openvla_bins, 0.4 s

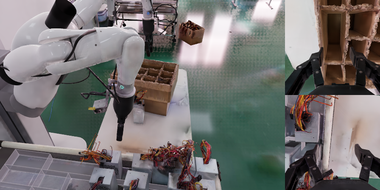R -95 158 861, -15 73 67, 1 -68 74, 76. L 50 -288 1389, 7 77 64, -30 62 -72, 56. Camera 1029, 0 -77 -64

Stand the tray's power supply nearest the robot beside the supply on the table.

125 151 102 117 129 138 197 128 128 128 128 128 128 143
